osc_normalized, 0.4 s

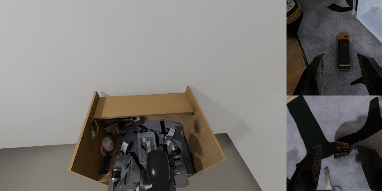R 402 -163 37, 72 -16 -67, -41 -88 -23, 47. L 267 225 69, 74 -30 -60, -41 -91 -7, 46. Camera -93 65 1111, 69 2 -72, 1 -100 -2

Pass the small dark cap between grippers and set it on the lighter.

[0.002, 0.001, -0.050, 0.003, 0.025, 0.014, -0.03, 0.000, 0.000, 0.000, 0.000, 0.000, 0.000, -0.13]
